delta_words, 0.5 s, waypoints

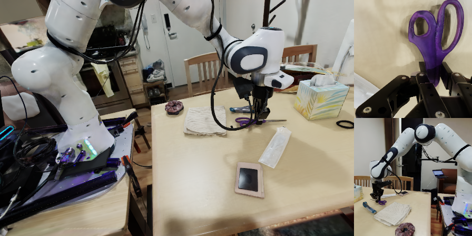R 269 446 602, -2 100 2, 10 -1 100, 26. Camera 471, -9 53 84, 99 17 0

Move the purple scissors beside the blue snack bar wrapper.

R right 7 down 8 near 1 tipnear 1 tipright 1 close 21
